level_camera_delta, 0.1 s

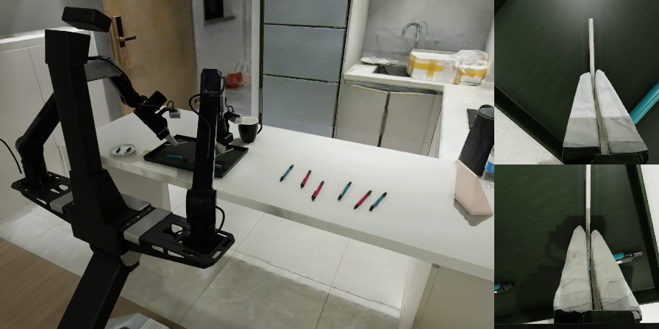R -96 608 1224, 11 96 27, 71 12 -69, 3. L -303 611 1321, 56 81 18, 32 -1 -95, 3. Camera 662, 0 48 88, 100 0 0

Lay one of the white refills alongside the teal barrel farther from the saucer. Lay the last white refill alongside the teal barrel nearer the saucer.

R494501496502519501497 L503500495500512500499
